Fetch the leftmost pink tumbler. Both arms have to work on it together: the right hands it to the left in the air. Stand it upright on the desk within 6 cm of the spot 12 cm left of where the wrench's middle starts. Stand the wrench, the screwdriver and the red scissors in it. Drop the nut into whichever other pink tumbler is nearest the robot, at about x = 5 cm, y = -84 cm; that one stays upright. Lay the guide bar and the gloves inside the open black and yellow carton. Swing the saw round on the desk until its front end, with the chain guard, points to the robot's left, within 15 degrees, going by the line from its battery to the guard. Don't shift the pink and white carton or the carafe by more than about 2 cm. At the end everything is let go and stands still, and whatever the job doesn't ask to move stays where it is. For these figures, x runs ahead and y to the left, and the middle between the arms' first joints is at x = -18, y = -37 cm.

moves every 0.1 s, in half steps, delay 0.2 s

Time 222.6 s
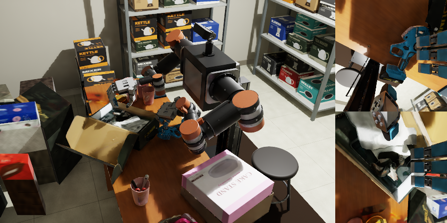C535 R430780670501600507596500473045e467764752 L519781643550585518414545526070e535735523

L499532519512532532500
L499532519505534527500
L499534521500538523500
L497534525492540523500
L497536526484538522500
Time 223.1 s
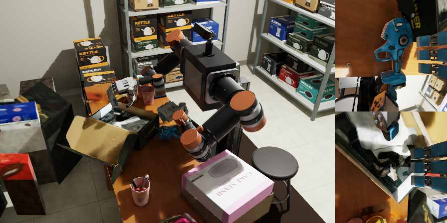C535 R430780670501600507596500473045e467764752 L519789648527595516419514557070e538743524

L499542532475534523500
L501546537468530523500
L502542535471522521500
L500538530474510518500
L500520517486504510500
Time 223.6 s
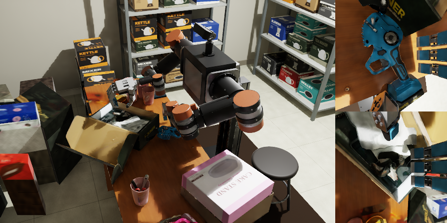C535 R430780670501600507596500473045e467764752 L519801657509599489439514578070e526729543

L501502504
hold
hold
hold
hold
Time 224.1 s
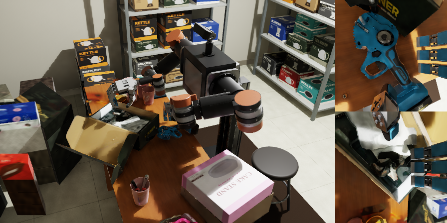C535 R430780670501600507596500473045e467764752 L519804660502598480440517578070e524723553

hold
L503512503500502500511
L505522508499502497511
L507524511499502497505
L505522508501504498500
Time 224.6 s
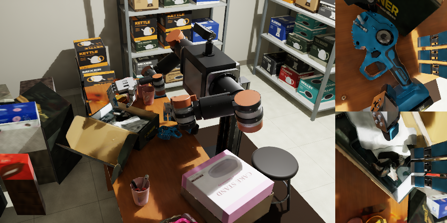C535 R430780670501600507596500473045e467764752 L519806660502598480441517579076e524725553

L503520503
L500520500
L500520500
L502520501
L502518501
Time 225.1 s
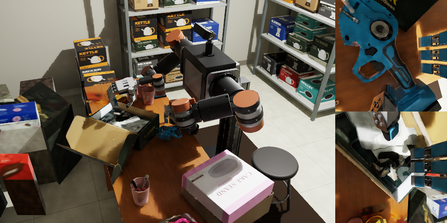C535 R430780670501600507596500473045e467764752 L520812661503598480443518580078e525730555

L500510500
L500510500
L500512500
L500512500
L500510500
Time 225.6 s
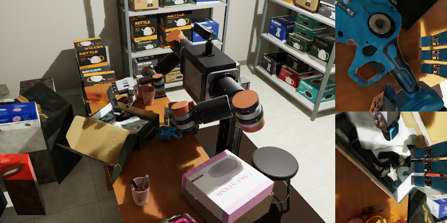C535 R430780670501600507596500473045e467764752 L520816662503598480443518580078e526734556

L502510501
L500508500
L501508498
L500506500e507516494
L500504500e506516496
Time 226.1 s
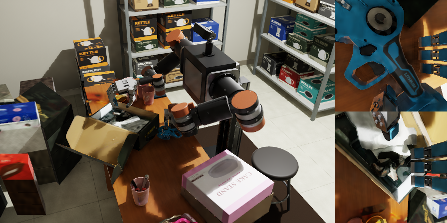C535 R430780670501600507596500473045e467764752 L520818662503598480443518580078e527737556

L500506500
L500506500
L500504500
L500504500
L500506500
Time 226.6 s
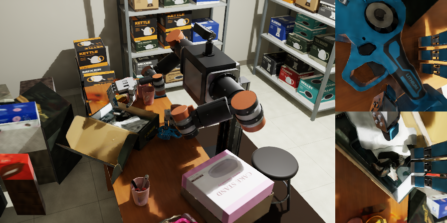C535 R430780670501600507596500473045e467764752 L520820662503598480443518580078e528739555

L500506500
hold
L501500503498500499476
L501500503498500499476
L501500503499500502506e506514496
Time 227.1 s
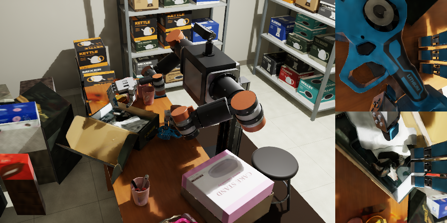C535 R430780670501600507596500473045e467764752 L520821662503598480443518580066e528741556

L501500504500500500478e506516496
L501500504501500503477
L501500504500498500506
L501500503500500500470
L500500500500500500469
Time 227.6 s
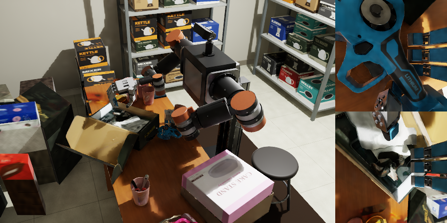C535 R430780670501600507596500473045e467764752 L520821663503598479442518580030e529742556

L500500500500500500494
hold
hold
hold
hold
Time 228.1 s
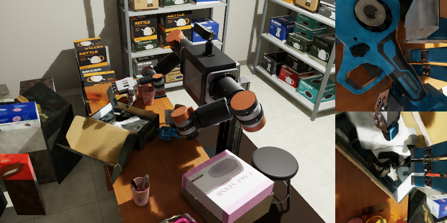C535 R430780670501600507596500473045e467764752 L520821663502598479442518580005e529742556

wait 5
L498496489500496500500
L496492477501492498500
L494492475500490500500
L497496484500494500500
L498498482500494500500
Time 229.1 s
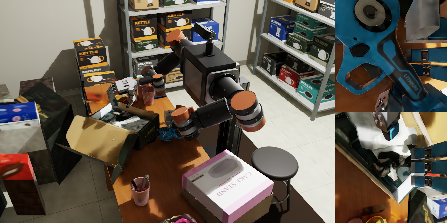C535 R430780670501600507596500473045e467764752 L519820660504598480439518577005e528740553

L494496476500490500500
L493496474498490499500
L494496475500490500500
L497498480499492502500
L497498480500492500500
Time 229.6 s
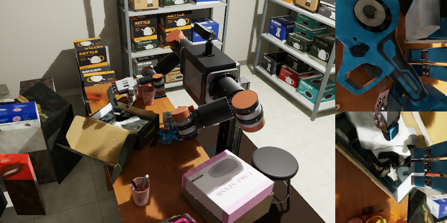C535 R430780670501600507596500473045e467764752 L518819654506598480433519572005e527736548

L494500475500490500500
L493500474500488500500
L494500475500488500500
L494500476500490500500
L494500476500488500500
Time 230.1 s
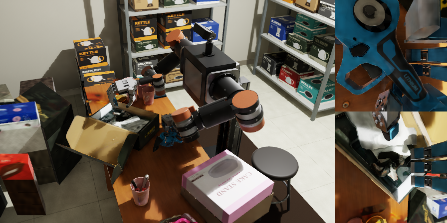C535 R430780670501600507596500473045e467764752 L517818648507598481426518565005e528735542

L493500474500486500500
L494500475500486500500e513514471
L493500474500486500500e514518467
L494500481501488498500
L492500480500488500500
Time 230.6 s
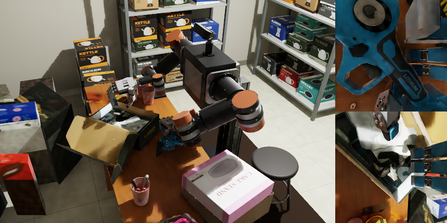C535 R430780670501600507596500473045e467764752 L515818640509598482418518555005e529735536

L494500476500484500500
L492500476500482500500
L494500483501488498500e517520476
L492500482501486498500e519524477
L489500479501480498500
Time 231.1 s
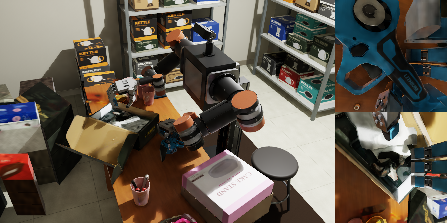C535 R430780670501600507596500473045e467764752 L513819634512598483411518543005e532738531

L489500477500480500500
L494500487500488500500
L491500490500486500500
L483498483500478500500e518528492
L488500485500484500500e516526491
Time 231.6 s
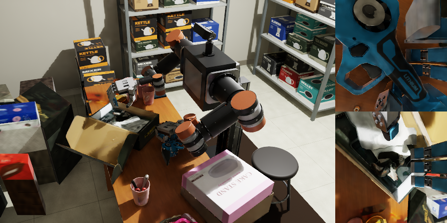C535 R430780670501600507596500473045e467764752 L510819629515598485406519528005e535742527

L487502489501482498500
L482502485500476500500
L487500489500482500500
L488500491500484500500
L480500484500480500500
